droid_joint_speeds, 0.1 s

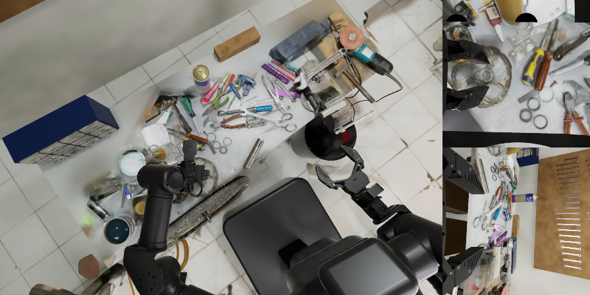R joints 74 -10 -6 -145 -7 -9 3, 268 -241 155, 95 13 -28, 15 -99 3, 108. L joints -75 45 -78 -81 114 84 37, 441 219 40, 0 0 -100, -55 -84 0, 52. Camera 397 134 1110, 8 -5 -100, -49 -87 0

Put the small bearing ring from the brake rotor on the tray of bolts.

[0.00, 0.00, 0.00, 0.00, 0.00, 0.00, 0.00, 0.00, -0.33, 0.05, -0.61, -0.10, -0.04, -0.38, -0.41, 0.53]
